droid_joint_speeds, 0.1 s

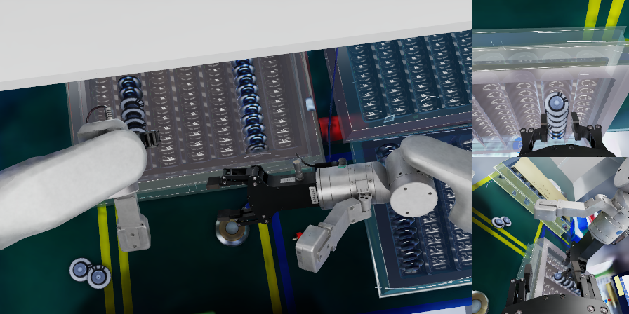R joints 32 54 -68 -110 -1 -24 20, 295 50 193, 5 97 -24, 67 15 72, 53. L joints -88 47 114 -109 38 -14 -59, 421 186 108, 33 2 -94, -5 100 0, 32. Camera 170 49 1021, 22 -3 -98, -12 -99 0

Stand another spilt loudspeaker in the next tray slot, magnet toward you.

[0.00, 0.00, 0.00, 0.00, 0.00, 0.00, 0.00, 0.25, -0.12, 0.26, 0.01, -0.05, -0.47, -0.49, -0.11, 0.55]
